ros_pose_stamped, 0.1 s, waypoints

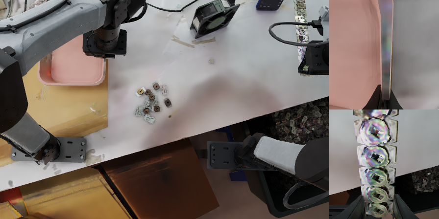R 217 -378 173, 3 -1 -100, 4 -100 1, 30. L 262 135 78, -2 21 -98, 4 -98 -21, 4. Camera 6 -2 718, 17 -5 -98, 4 -100 6
right_pose: {position: {x: 0.2170, y: -0.3782, z: 0.1731}, orientation: {x: 1.000, y: 0.019, z: 0.016, w: 0.004}}
right_gripper: {position: 0.0297}
left_pose: {position: {x: 0.2620, y: 0.1350, z: 0.0775}, orientation: {x: -0.994, y: -0.024, z: 0.008, w: 0.107}}
left_gripper: {position: 0.0039}

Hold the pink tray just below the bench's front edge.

right_pose: {position: {x: 0.2167, y: -0.3764, z: 0.1726}, orientation: {x: 1.000, y: 0.016, z: 0.014, w: 0.000}}
right_gripper: {position: 0.0000}
left_pose: {position: {x: 0.2546, y: 0.1398, z: 0.0952}, orientation: {x: -0.994, y: -0.026, z: 0.004, w: 0.107}}
left_gripper: {position: 0.0000}
